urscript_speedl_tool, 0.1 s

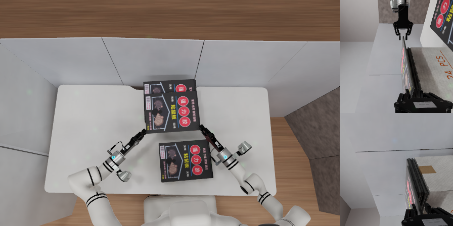R 143 1134 231, -64 1 77, 1 100 -1, 26. L -120 1135 211, 70 0 72, 0 100 0, 25. Camera 1372, 0 97 26, 100 0 0

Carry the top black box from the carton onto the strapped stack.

speedl(in_tool([-0.056, 0.007, 0.060, 0.00, 0.00, 0.00]), a=5) # right
rq_move(153) # right
speedl(in_tool([0.034, 0.002, 0.077, 0.00, 0.00, 0.00]), a=5) # left
rq_move(153) # left
